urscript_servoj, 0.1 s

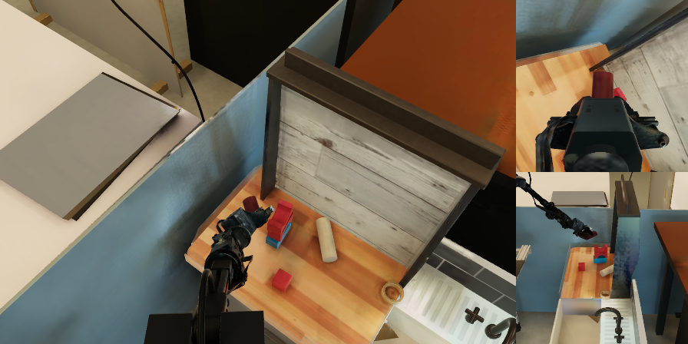R joints 39 16 34 -117 15 80, 331 209 130, 71 23 -67, 69 -42 58, 27. Camera 35 -24 843, 44 34 -83, 60 -80 0
servoj([0.6764, 0.2723, 0.5865, -2.0345, 0.2620, 1.3961])
rq_move(132)

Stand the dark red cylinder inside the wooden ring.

servoj([0.6199, 0.1996, 0.6370, -1.9475, 0.2818, 1.1298])
rq_move(254)
